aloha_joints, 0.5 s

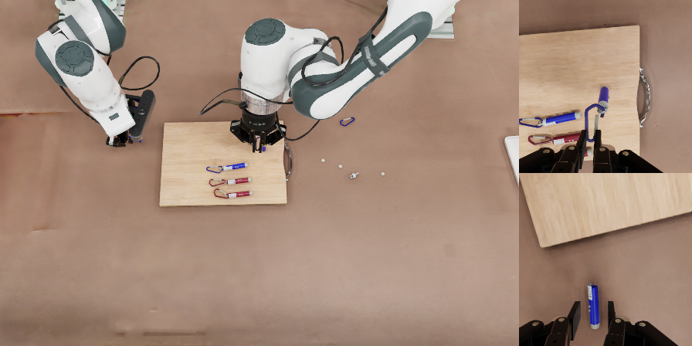R joints -16 17 37 -139 -24 151 -37, 442 -325 47, -1 -1 -100, 98 -21 0, 34. L joints -6 45 -49 -97 56 128 105, 499 17 110, 21 -2 -98, 10 100 0, 13. Camera 872 23 1030, -32 0 -95, -1 100 0
[-0.106, 0.779, -0.860, -1.701, 0.971, 2.240, 1.824, 0.14, -0.280, 0.296, 0.651, -2.430, -0.416, 2.643, -0.639, 0.38]

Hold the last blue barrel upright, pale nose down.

[-0.234, 0.907, -0.822, -1.507, 0.983, 2.194, 1.931, 0.00, -0.280, 0.296, 0.651, -2.430, -0.416, 2.643, -0.639, 0.37]
